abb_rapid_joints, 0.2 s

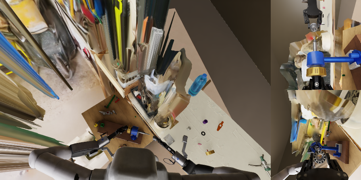R joints 36 82 -112 -117 129 -19 52, 253 -135 102, 62 78 -5, 6 -11 -99, 36. L joints -45 67 110 -107 41 7 47, 318 85 98, 59 -81 -1, -1 0 -100, 24. Camera 37 12 1202, 47 2 -88, 5 -100 1
T_ROB_R: MoveAbsJ [36.2,82.3,-112.2,-116.8,128.8,-19.2,52.0], vmax, fine, tool0;
T_ROB_R: g_MoveTo 35.7;
T_ROB_L: MoveAbsJ [-44.6,67.5,110.0,-107.2,41.0,7.1,47.2], vmax, fine, tool0;
T_ROB_L: g_MoveTo 24.0;

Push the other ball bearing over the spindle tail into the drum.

T_ROB_R: MoveAbsJ [27.4,81.2,-103.5,-116.2,131.5,-18.3,53.5], vmax, fine, tool0;
T_ROB_R: g_MoveTo 0.0;
T_ROB_L: g_MoveTo 0.0;
